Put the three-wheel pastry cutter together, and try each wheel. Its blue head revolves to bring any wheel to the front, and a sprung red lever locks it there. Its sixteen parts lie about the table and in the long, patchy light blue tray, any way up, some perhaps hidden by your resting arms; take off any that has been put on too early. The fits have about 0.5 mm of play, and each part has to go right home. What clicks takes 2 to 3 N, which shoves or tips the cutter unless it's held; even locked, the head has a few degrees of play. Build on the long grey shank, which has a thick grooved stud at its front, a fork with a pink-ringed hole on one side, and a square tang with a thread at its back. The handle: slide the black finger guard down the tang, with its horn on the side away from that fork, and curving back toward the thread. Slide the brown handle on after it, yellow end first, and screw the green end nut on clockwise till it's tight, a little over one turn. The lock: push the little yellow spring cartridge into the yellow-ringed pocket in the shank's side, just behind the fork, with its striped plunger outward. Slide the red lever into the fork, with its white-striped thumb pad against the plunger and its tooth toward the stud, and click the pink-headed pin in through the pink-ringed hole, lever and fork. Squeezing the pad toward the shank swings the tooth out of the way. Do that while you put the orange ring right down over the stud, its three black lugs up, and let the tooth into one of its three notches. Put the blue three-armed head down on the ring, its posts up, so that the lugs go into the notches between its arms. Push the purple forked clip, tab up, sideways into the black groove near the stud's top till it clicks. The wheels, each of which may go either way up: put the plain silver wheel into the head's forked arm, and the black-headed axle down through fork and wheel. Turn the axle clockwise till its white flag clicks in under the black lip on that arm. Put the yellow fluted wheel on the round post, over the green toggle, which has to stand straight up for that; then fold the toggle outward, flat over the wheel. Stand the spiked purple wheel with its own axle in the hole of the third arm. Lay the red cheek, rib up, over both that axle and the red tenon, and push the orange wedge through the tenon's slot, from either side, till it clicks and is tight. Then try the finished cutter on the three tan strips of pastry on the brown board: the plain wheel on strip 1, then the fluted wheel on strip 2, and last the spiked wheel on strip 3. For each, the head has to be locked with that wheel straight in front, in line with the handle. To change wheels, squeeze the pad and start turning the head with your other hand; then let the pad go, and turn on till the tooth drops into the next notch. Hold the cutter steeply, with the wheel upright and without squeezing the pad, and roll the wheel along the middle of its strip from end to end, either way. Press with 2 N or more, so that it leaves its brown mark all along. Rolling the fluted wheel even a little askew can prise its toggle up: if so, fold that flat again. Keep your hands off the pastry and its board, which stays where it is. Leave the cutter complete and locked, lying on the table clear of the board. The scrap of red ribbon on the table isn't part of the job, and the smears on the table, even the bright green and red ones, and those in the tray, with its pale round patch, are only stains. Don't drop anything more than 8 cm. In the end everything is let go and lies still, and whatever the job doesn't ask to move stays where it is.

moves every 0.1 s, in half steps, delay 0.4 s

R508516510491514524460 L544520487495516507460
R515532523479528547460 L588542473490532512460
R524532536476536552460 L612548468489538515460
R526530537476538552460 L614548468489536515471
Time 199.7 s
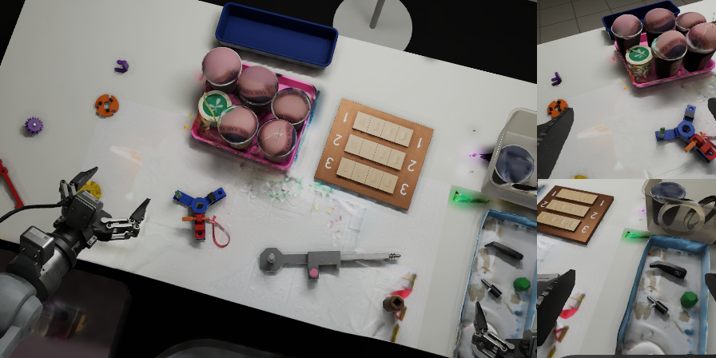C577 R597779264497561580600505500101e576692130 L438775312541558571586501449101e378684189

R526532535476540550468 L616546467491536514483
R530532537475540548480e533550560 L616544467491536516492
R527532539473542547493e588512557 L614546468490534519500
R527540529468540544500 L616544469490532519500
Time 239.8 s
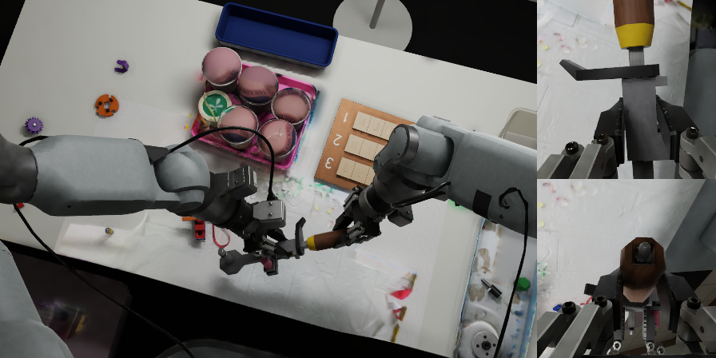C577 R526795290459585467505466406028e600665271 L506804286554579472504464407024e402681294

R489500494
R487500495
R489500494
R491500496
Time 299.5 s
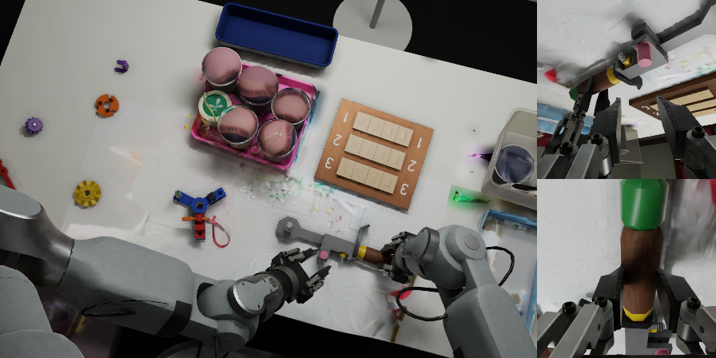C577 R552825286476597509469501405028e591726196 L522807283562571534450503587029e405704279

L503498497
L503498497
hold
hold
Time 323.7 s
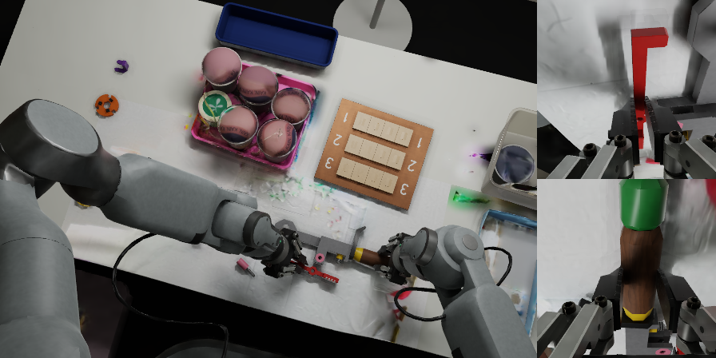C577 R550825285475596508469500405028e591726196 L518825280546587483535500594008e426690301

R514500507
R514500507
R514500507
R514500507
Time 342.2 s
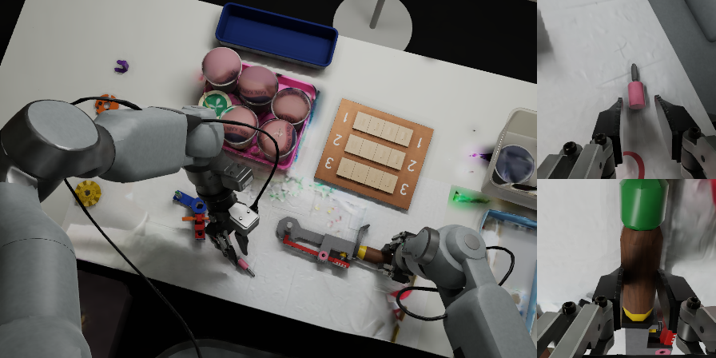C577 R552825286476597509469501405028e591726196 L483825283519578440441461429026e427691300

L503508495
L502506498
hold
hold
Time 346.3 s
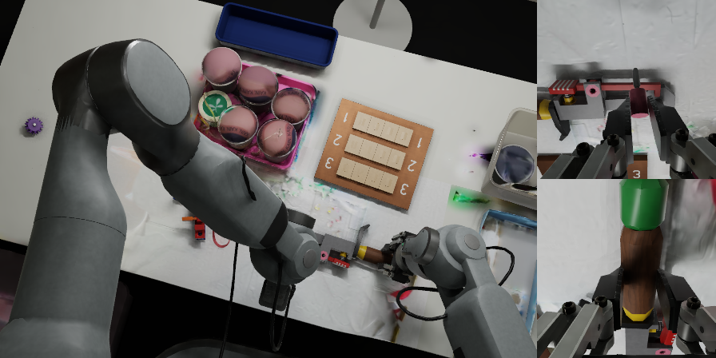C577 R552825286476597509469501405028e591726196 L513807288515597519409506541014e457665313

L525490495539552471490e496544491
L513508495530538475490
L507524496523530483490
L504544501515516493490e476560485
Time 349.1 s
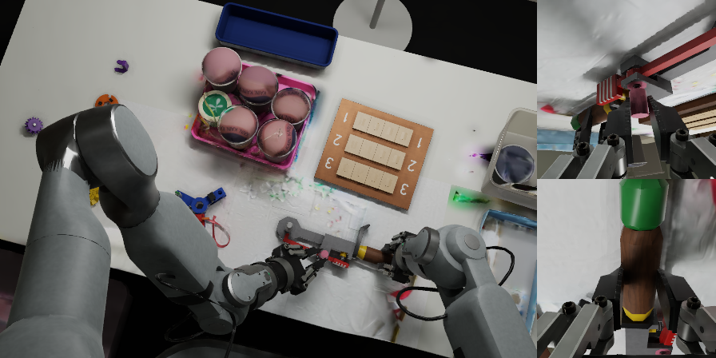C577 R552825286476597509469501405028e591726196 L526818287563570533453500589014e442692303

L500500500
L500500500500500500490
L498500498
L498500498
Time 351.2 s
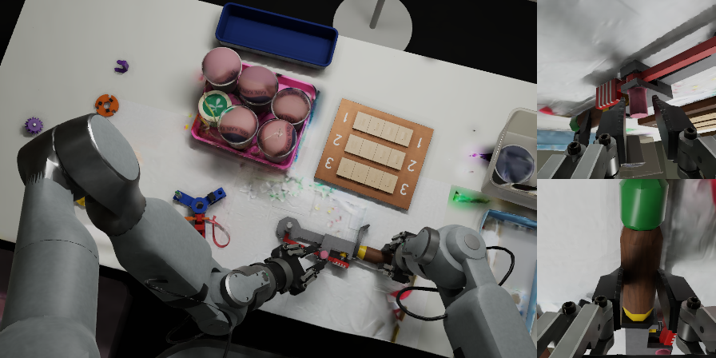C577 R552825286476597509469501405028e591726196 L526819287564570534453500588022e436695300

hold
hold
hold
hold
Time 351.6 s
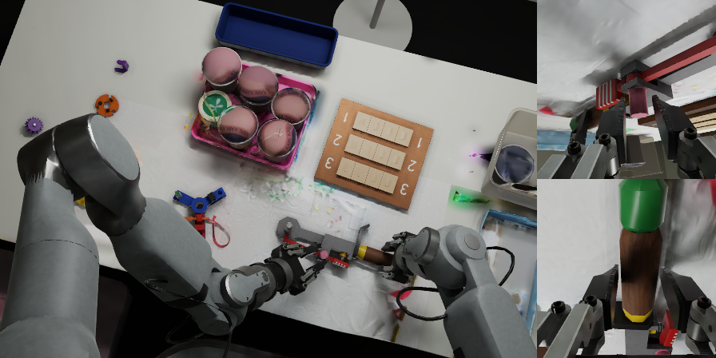C577 R552824285476597508469500405037e592725195 L525818287564569534454500589022e434693301

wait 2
R507470496 L475472487
R515442495 L450444476
R495438505502502500531 L435426491482480504540
R468450511502502500531 L440418515469464507540
R426472516500500502523 L444418545468456505536
R405486522500500502506e442532525 L437428558468456505517
R432494515e450526515 L414448576471456506506
R474498503 L405458590477456505500
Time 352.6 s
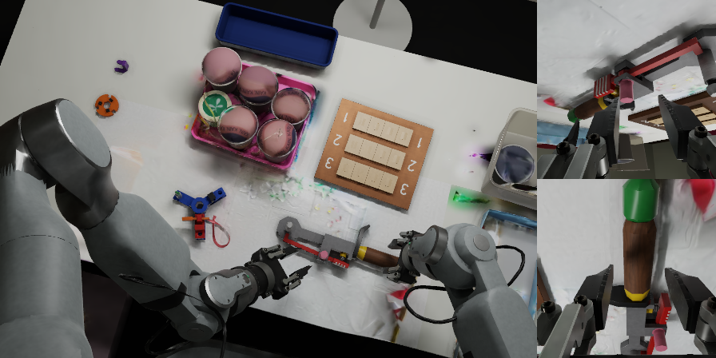C577 R551815285477597508468500405062e593725195 L513808287556576534442507581051e424684302

R508502500 L397474593480456504500
R506500501 L401482591482458504500
R504500499 L397488593483458506500
L396492596485458507500
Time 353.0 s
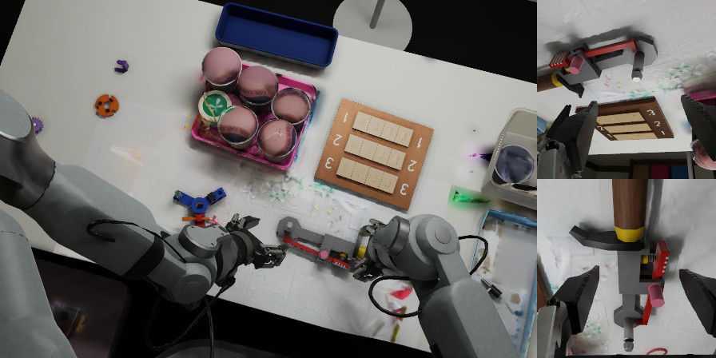C577 R539813288476597509468501405068e587728198 L495798300542585531419519556067e407669300

Re487506495 L396494598487458507500
Re484506493 L395496594487456507500
L394496596490456508500
L394498596491456508500
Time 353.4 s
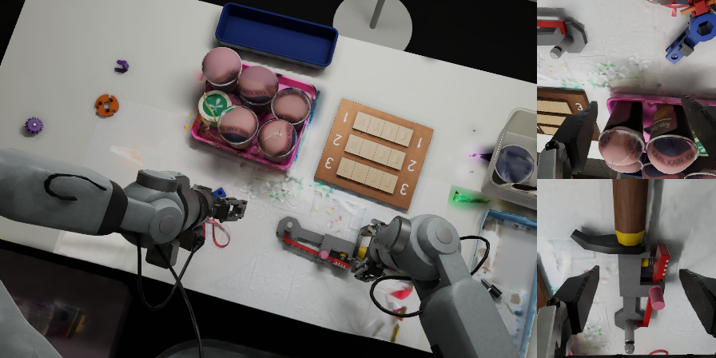C577 R539813288476597509468500405068e586729197 L475796316529591529406521527067e393660294

L392502597492456510500
L387506595492454510500e506492507
L387512595494452511500
L385518596497452513500
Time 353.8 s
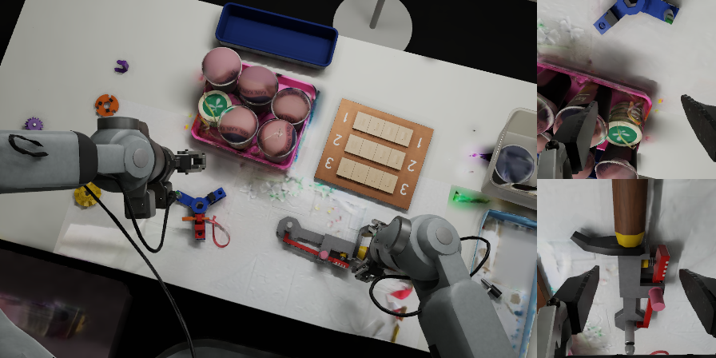C577 R539813287476597509467500405068e585729197 L454796332516595526402518495067e388656290

L397536585497452513500
L406552575497448513500
Re489504496 L421580560497444517500
Re487506495 L430598554500440518500
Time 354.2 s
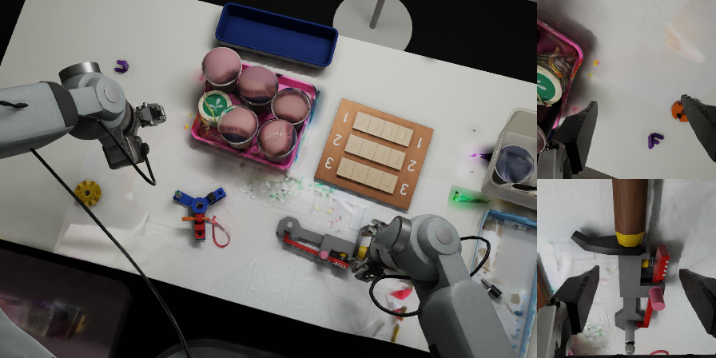C577 R539813288476597509468500405068e584729197 L430800351499597523410509458067e392659292

L461566527501466512500
L478522511501490506500
L491498504
hold
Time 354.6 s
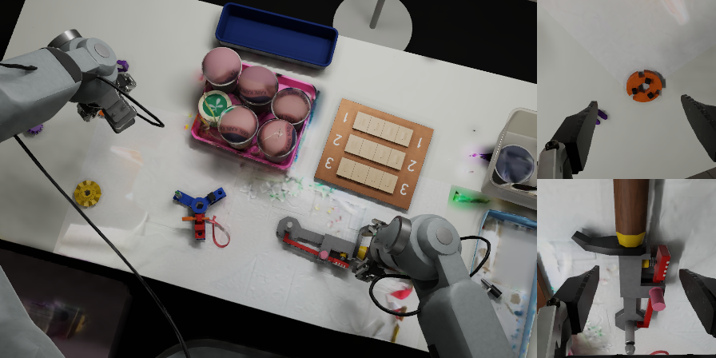C577 R539813288476597509468500405068e584730196 L417813361483597518429501429067e399666297

hold
R492518502 L493518504500498502500
R484532501500498500500 L487534507
R483538497 L487540505500496502500
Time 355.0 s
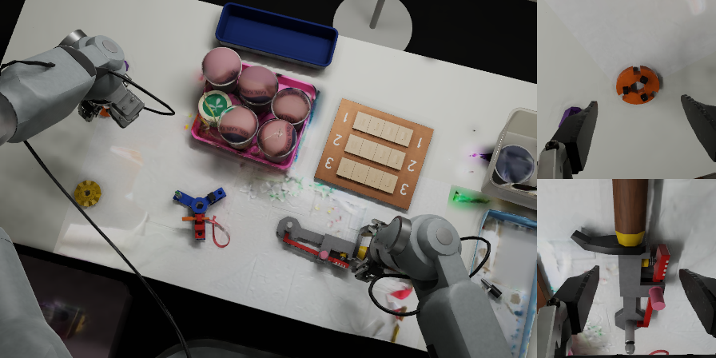C577 R539813288476597509468500405068e582730196 L415816363480596518432500426067e405673299

R491524498 L491522504
R496520501 L495516505
R497520503 L499518506
R494520501 L498520502
R496518501 L498518502
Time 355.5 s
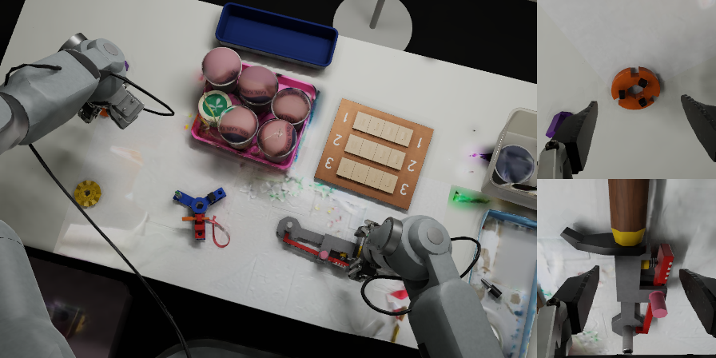C577 R536819288476597508468500405068e580731197 L412822364479596518434499425067e408678299

R497516503 L497516503
R498512502 L500512502
R498510502e488504501 L500510502
R498510502 L502510502
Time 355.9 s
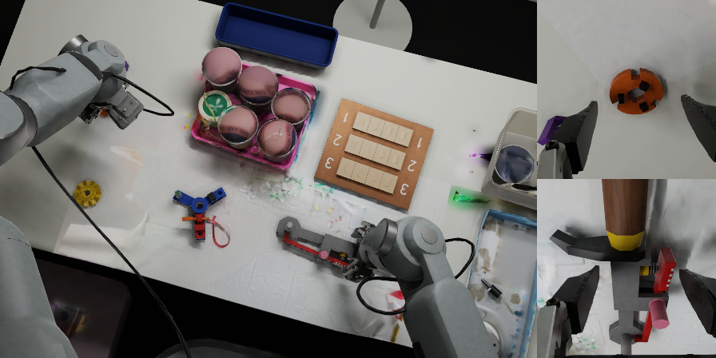C577 R535822288476597508468500405068e578732197 L412825364478596518434499425067e410680299

R498508500 L502510502
R500508500 L500508502
R502506502 L502504502
hold
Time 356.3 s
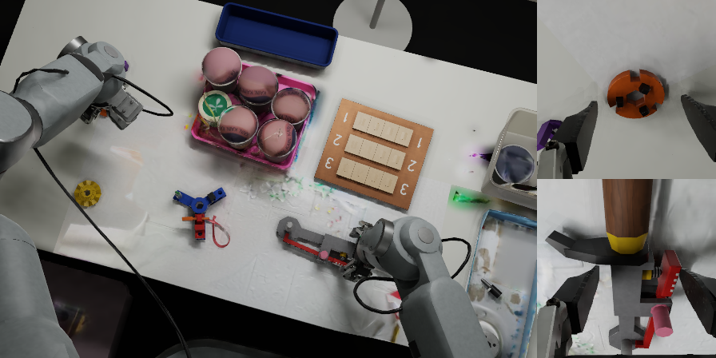C577 R535824288476597509469501405068e577732198 L411827365478596518434499425067e412682299

L504502499
L504502499
L504502499
L504500501
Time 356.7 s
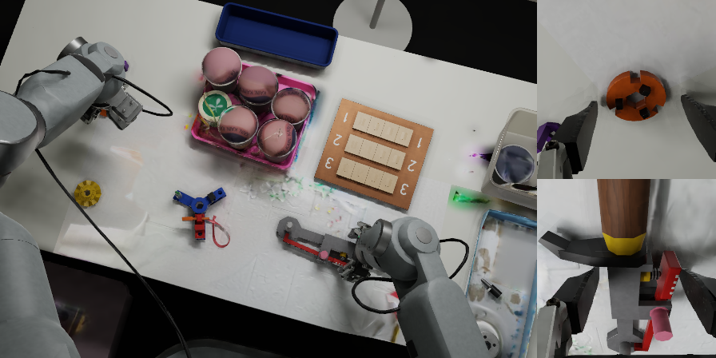C577 R534825288476597508469500405068e576733198 L411828365478596518434499425067e412683299

hold
hold
hold
L502500498
L505500495
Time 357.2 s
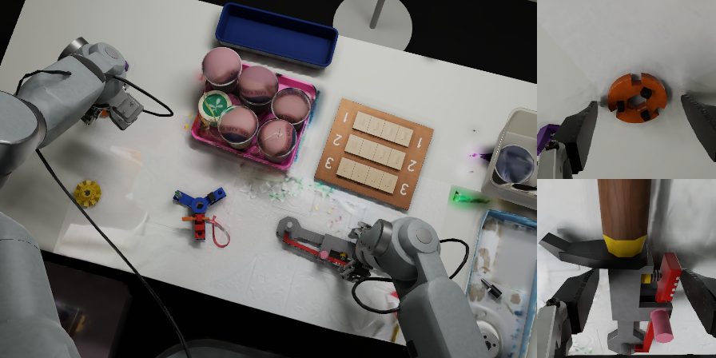C577 R535825288476597508468500405068e576733198 L411828365479596518434499425067e412683299

R500498500500500500460 L505500495500500500460
R500498500500500500460 L500500498500500500460
R498500500500500500460 L496498501500500502460
R498500498500500500460 L496498501500500502460
R498500498500500500460 L498498498500500500460
R498500498500500500460 L498500498500500500460
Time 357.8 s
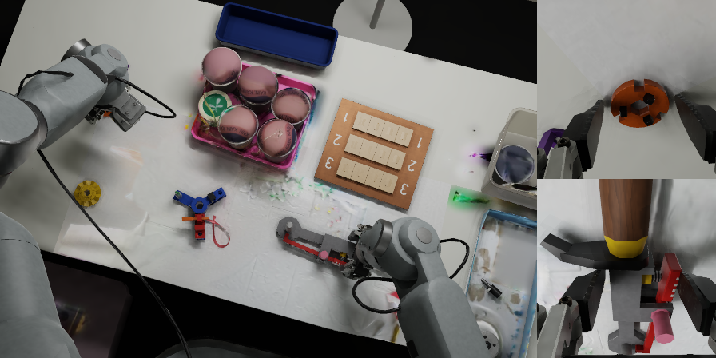C577 R535825288476597509468501405043e576733198 L412828365479596518434500425048e412683299

hold
hold
hold
hold
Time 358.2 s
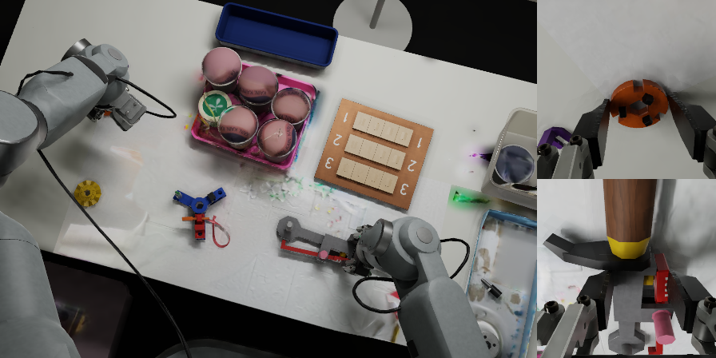C577 R535825288476597509468500405043e576732198 L412828365479596518434500425048e412683299

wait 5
L503462493500502500490
L505424487500504500490
L527408455498514498490
L551416422495524495490
L571428393492530493490
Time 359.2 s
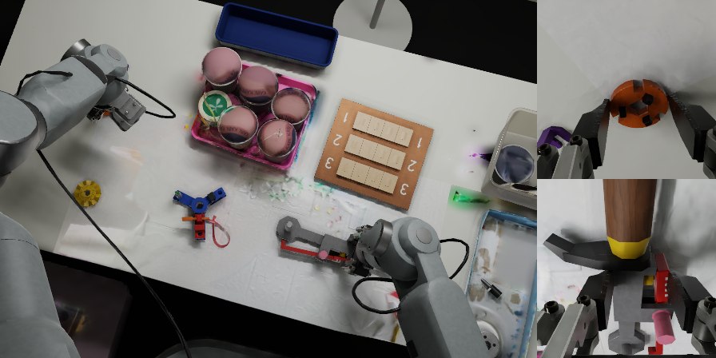C577 R535825288476597509468501405043e576733198 L411826364478596518434499425048e409679298

L575432392495530495490
L593448397495532495490
L600462401495532497490
L609476405495534497490
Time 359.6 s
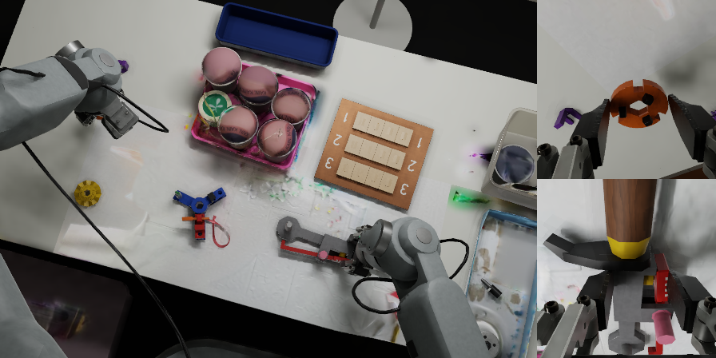C577 R535825288476597509468501405043e576733198 L416809353481596520425499434048e397665296

L613484407495534497490e525486523
L616492410495534497490e542494534
L619494414498536498490
L615498414498536498490
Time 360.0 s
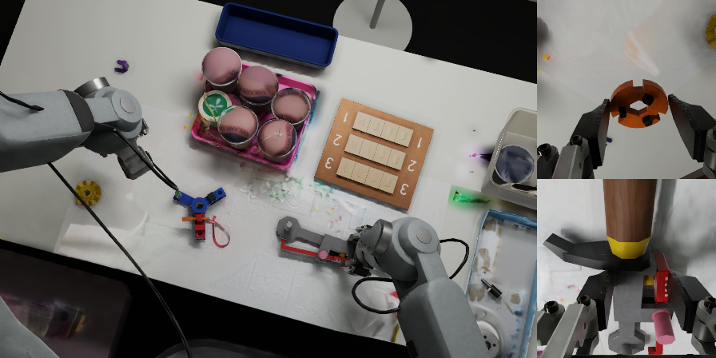C577 R535825288476597509468501405043e576733198 L433800335486597522412499452048e393658294

L618500412498536498490
L615500414498536498490
L619500415498536498490
L621496423498536500490
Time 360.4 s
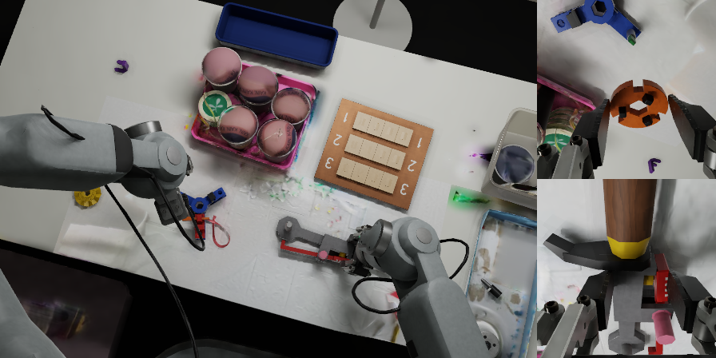C577 R535825288476597509468501405043e576733198 L456799320493597524403500474048e402658300

L626492428500538500490
L627498455502540500490
L623506474502540500490
L601522503504534499490
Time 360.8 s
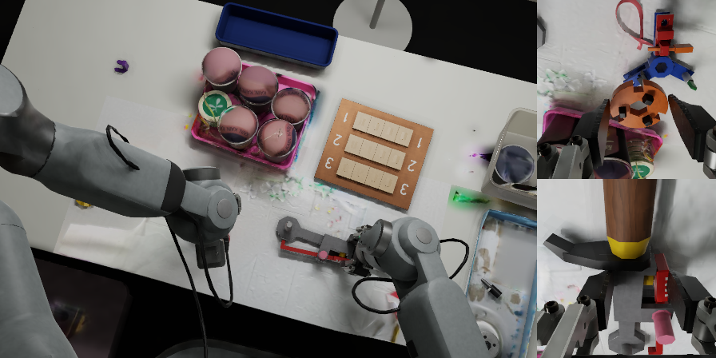C577 R535825288476597509468501405043e576733198 L479799305499597524400499498048e418663307

L581534518504530499490e579518506
L542554514502516502490
L516566509
L496546499
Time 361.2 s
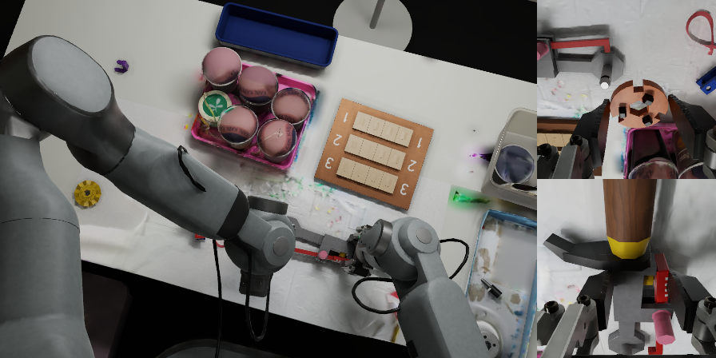C577 R535825288476597509468501405043e576733198 L503800299507597525403500525048e437667312

L498516498
hold
hold
hold
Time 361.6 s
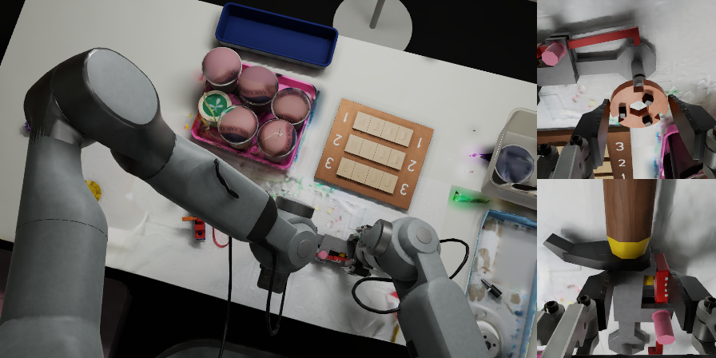C577 R535825288476597509468501405043e576733198 L508810301508596526405499531048e446672311

hold
hold
hold
hold
L498506500
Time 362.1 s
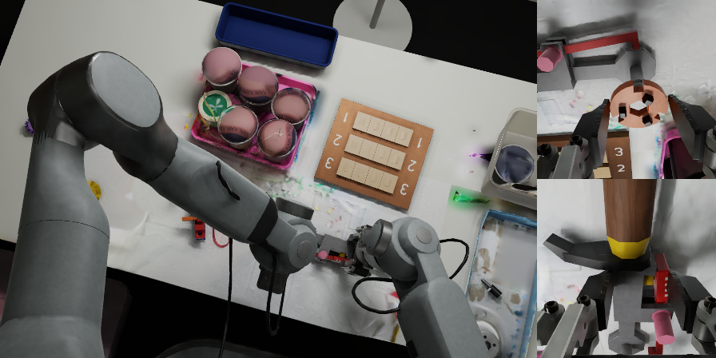C577 R535825288476597509468501405043e576733198 L508810301508596526405499532048e446673311

L496512499502500498490
L495514497
L493510495
L496506501e487512495
L498502500e487510497
L496502499
hold
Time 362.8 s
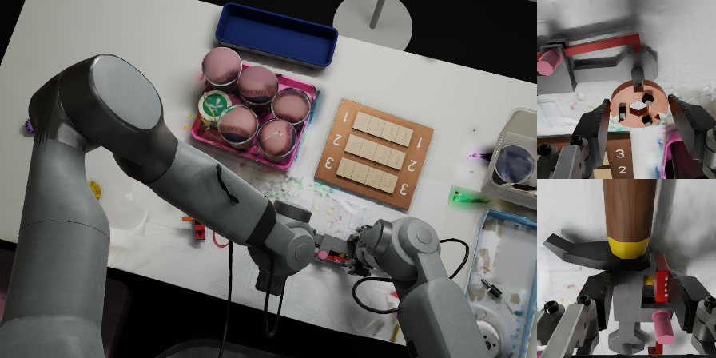C577 R535825288476597509468501405043e576733198 L508812300509596526405500532048e446675311

L496502499
L496502499
hold
hold
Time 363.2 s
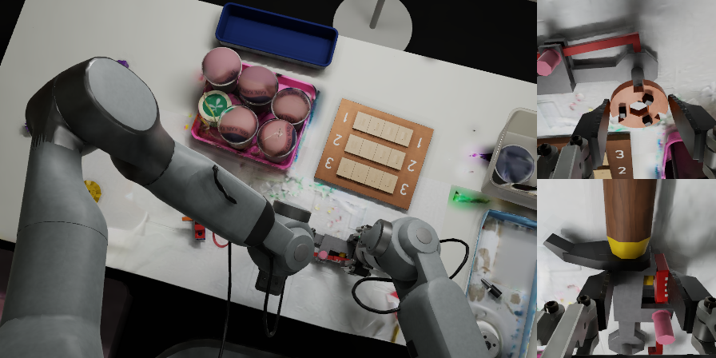C577 R535825288476597509468501405043e576733198 L508812300509596526405500532048e445676310

L498504500
L498508500
L498512500
L500514500
L502514500e490522492
L502514500e488524490
L500514500
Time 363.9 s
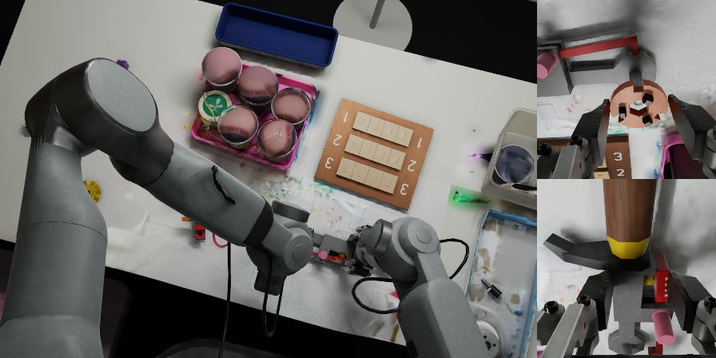C577 R535825288476597509468501405043e576733198 L508814301509596526405500532048e444677310

L500512500
L502512500
L502514502
L502512502e492518491
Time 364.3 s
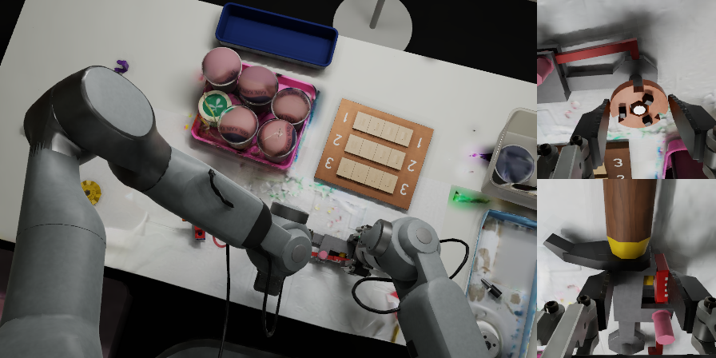C577 R535825288476597509468501405043e576733198 L508816301509596526405500532048e443680309

L500514500e490520492
L500514500
L500512502
L502512502
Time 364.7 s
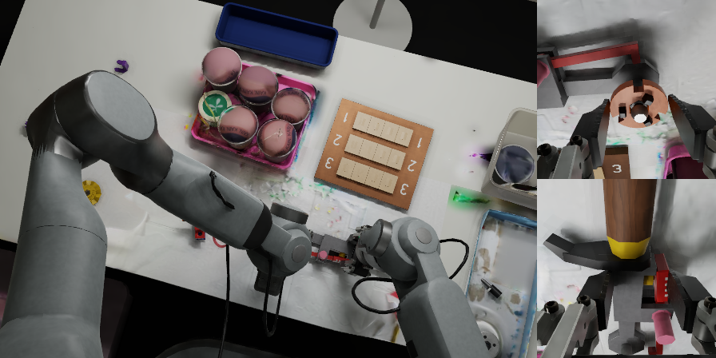C577 R535825288476597509468501405043e576733198 L508819301509596526405500532048e443682308

L502514502
L502514502
L500512502e492518491
L500512502e490520490
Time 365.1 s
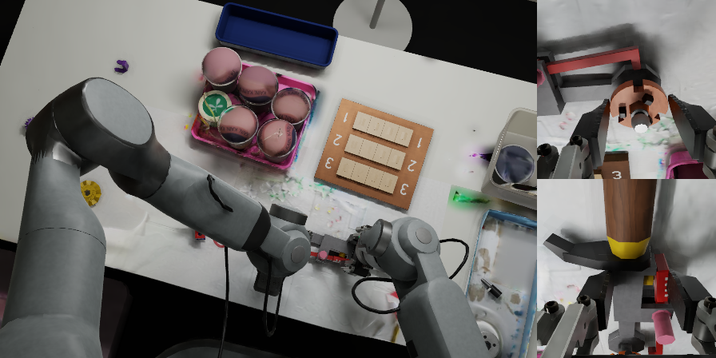C577 R535825288476597509468501405043e576733198 L508821301509596526405500532048e442685307

L502510502
L502508502
L502504502
hold
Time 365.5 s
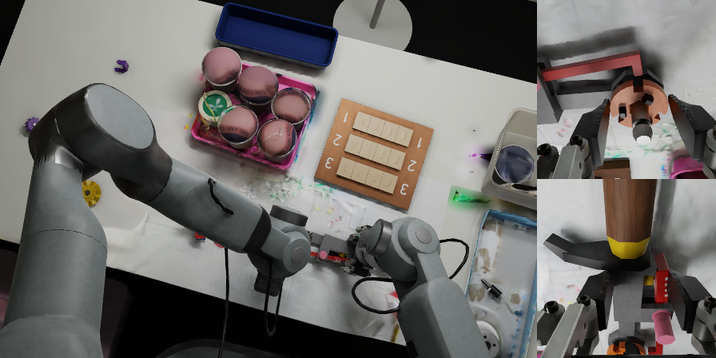C577 R535825288476597509468501405043e576733198 L508824301509596526405500532048e442687306

hold
hold
R500500500500500500523
R500500500500500500523
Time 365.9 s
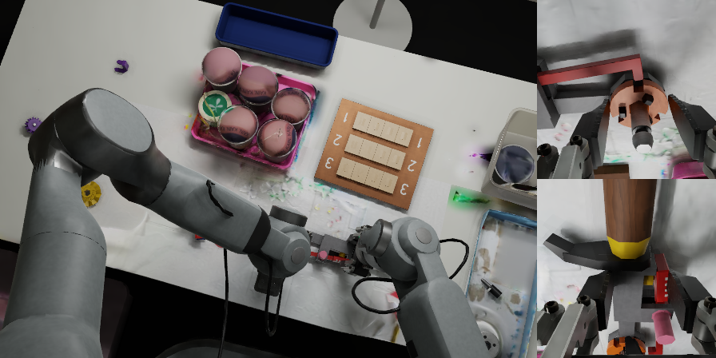C577 R535825288476597509468501405043e576733198 L508825301509596526405500532048e441688305

R500500500500500500520
R500500500500500500506
hold
hold
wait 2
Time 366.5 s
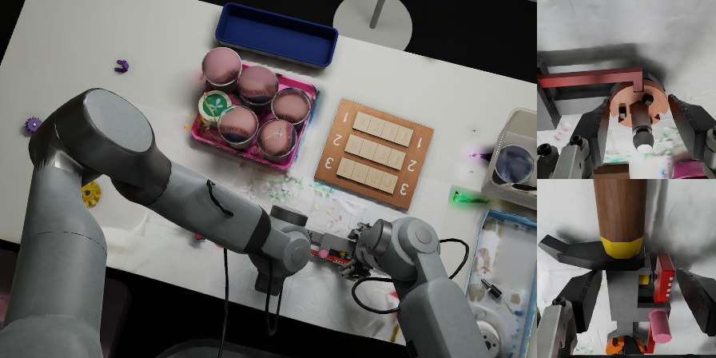C577 R535825288476597509468501405063e576733198 L508825301509596526405500532048e442688305

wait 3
L500500500502500500514
L500500500502500500510
L497500497500500500508
L495502497
L495502497
L496502499
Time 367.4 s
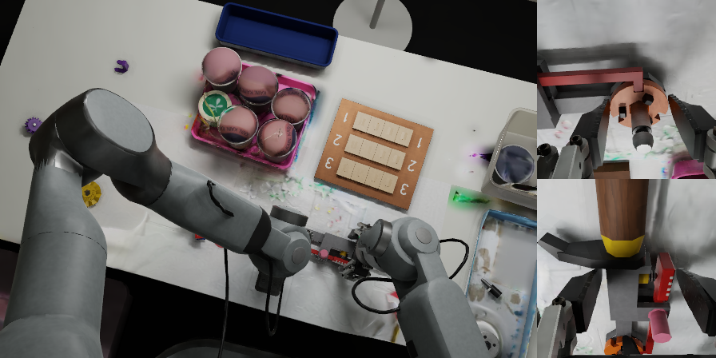C577 R535825288476597509468501405063e576733198 L508825301509596527405500532055e442688305

L494502499
L494502499
L496502499
L496502499
L494502499
L494502499
L496502499
L496502499
L494502499
L494502499
L496502499
L496502499
L494502499
L494502499
L496502499
L496502499
L494502499
L494502499
L496502499
L496502499
L494502499
L494502499
L496502499
L496502499
L494502499
L494502499
R506478499 L491464488
R512456498 L487426478
R514444499 L475402458496502501494
R514444499 L462398445492504502494
R508466500 L441402443487504505495
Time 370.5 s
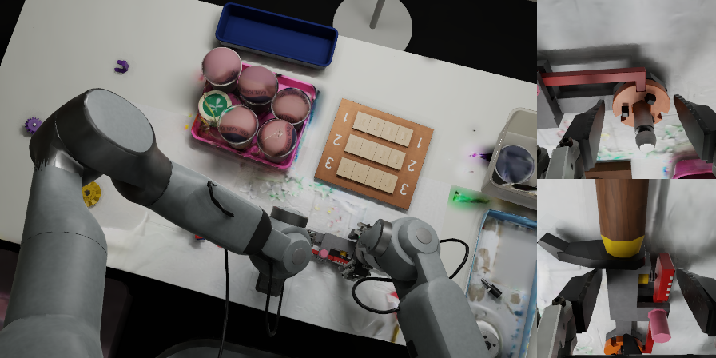C577 R535822288476597508469500405063e578732197 L507820300509596527405500532056e439685306

R504486501 L430406447485506507500
L404436483484508510500
L387462508480510510500
L374490543478506513500e417420483
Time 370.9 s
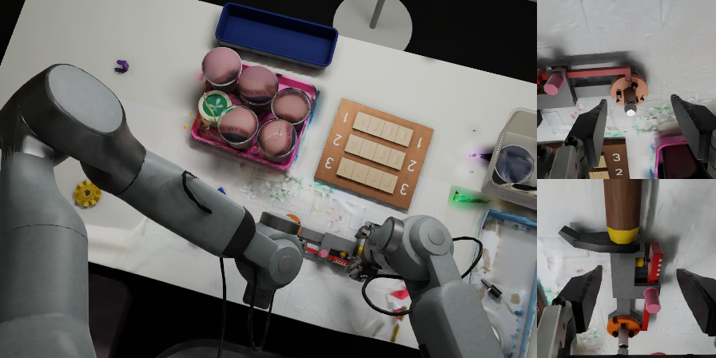C577 R537814288476597509468501405063e580731196 L501803291508597522406500533051e431675308

L379506554478506511500e437430483
L400536578482504510500
L421558588486504509500
L450584601490502508500
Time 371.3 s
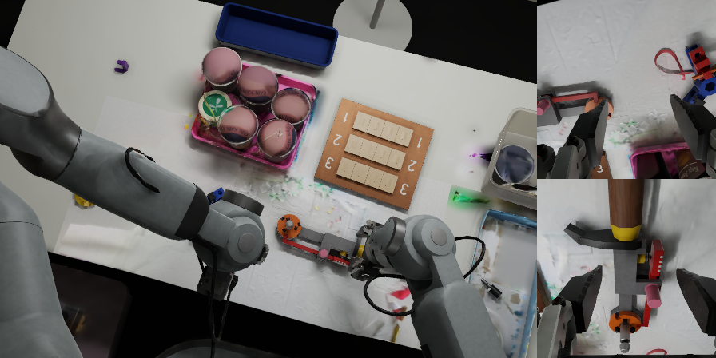C577 R537814288476597509468501405063e581731196 L481795290502600506409500541051e417662308

L465600604490502508500
L480566568495500505500
L487524533
L495502503
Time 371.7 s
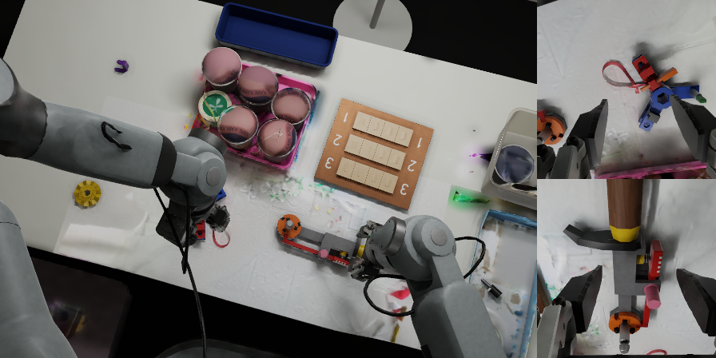C577 R537814287476597509468501405063e581731196 L466807307497600492411501545051e415658307

hold
hold
L495522497
L493538495502500502500
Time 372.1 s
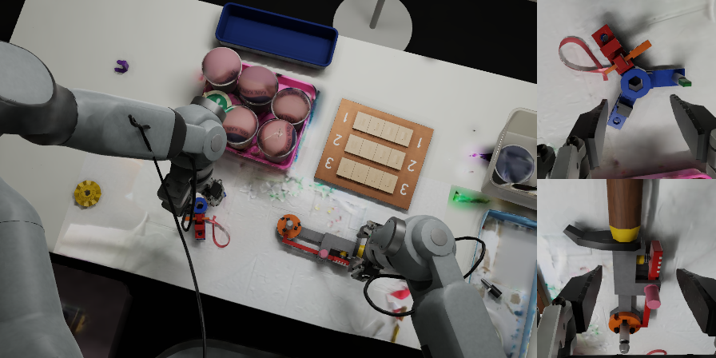C577 R537814287476597509468501405063e581731196 L464813313495600492411500545051e420663308

L492542493
L495528495
L494522499
L494520501
L496520499e517508503
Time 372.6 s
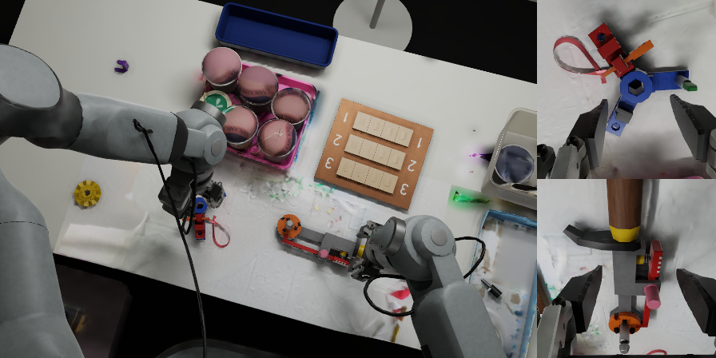C577 R537814287476597509468501405063e581731196 L464818312495600492411499545051e421666308

L496518499e517506505
L494516499
L494516499
L495514497
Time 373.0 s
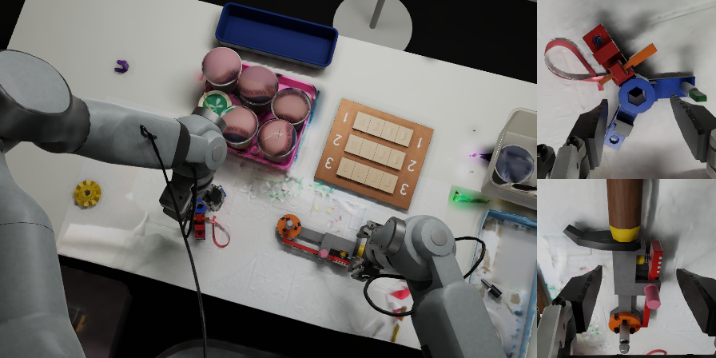C577 R537814287476597509468501405063e581731196 L464822312495600492411499545051e423669308

L498512498
L496508501502500500460
L496504501502500500460
L495502497500500502460
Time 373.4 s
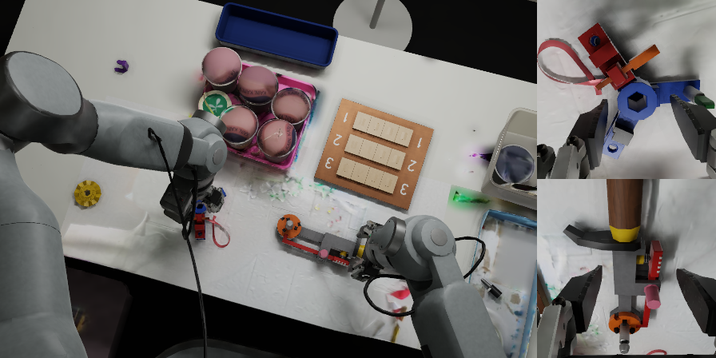C577 R537814287476597509468501405063e581731196 L463825312495600492411499545051e425670309

L495502495498500502465
L497502497498500500465
L497502497500500500465
L498502498
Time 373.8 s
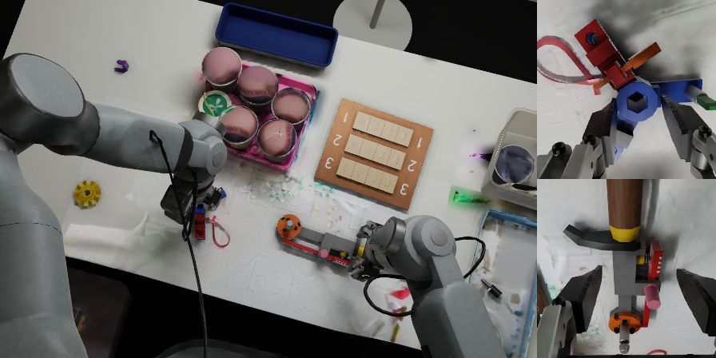C577 R537814287476597509468501405063e581731196 L464825313495600494411499545035e425671308

hold
L498502498
L498502498
L498502498
